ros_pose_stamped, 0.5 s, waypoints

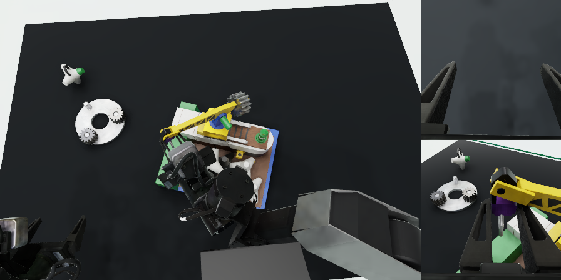R 391 110 198, 87 47 -15, 48 -88 -1, 22. L 248 334 155, 75 -2 -66, -1 -100 2, 81. Camera 230 41 677, 30 -2 -95, -7 -100 0
right_pose: {position: {x: 0.3908, y: 0.1097, z: 0.1981}, orientation: {x: -0.735, y: -0.183, z: -0.632, w: 0.164}}
right_gripper: {position: 0.0218}
left_pose: {position: {x: 0.2483, y: 0.3335, z: 0.1551}, orientation: {x: 0.912, y: 0.001, z: 0.409, w: 0.012}}
left_gripper: {position: 0.0811}

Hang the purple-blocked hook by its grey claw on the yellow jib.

right_pose: {position: {x: 0.3904, y: 0.1111, z: 0.1962}, orientation: {x: -0.736, y: -0.184, z: -0.631, w: 0.161}}
right_gripper: {position: 0.0000}
left_pose: {position: {x: 0.2515, y: 0.3360, z: 0.1623}, orientation: {x: 0.906, y: 0.002, z: 0.423, w: 0.007}}
left_gripper: {position: 0.0817}
